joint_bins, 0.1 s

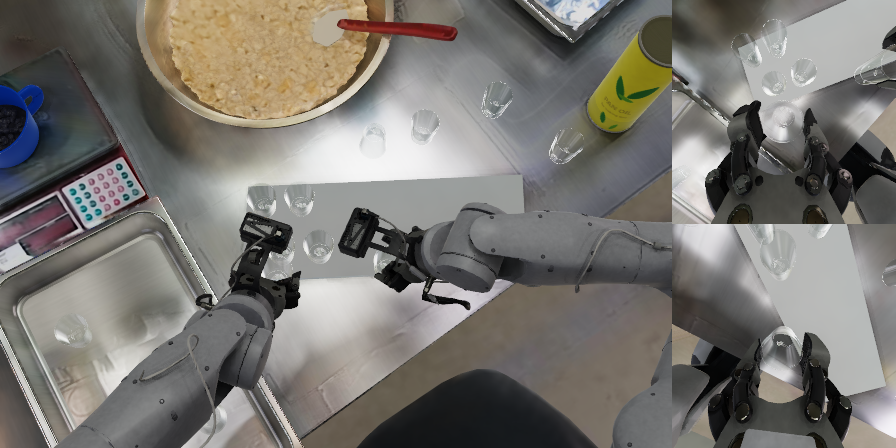R joints -24 -28 19 -121 -17 22 64, 397 -163 115, 34 28 -90, 59 -81 -2, 54. L joints 153 64 -142 -104 -21 18 -17, 465 -1 149, 43 -46 -78, -75 -66 -2, 53. Camera 194 53 1194, 27 -16 -95, -51 -86 0

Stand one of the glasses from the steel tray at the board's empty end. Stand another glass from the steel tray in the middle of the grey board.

126 138 129 126 131 125 124 27 131 136 124 136 124 131 127 26
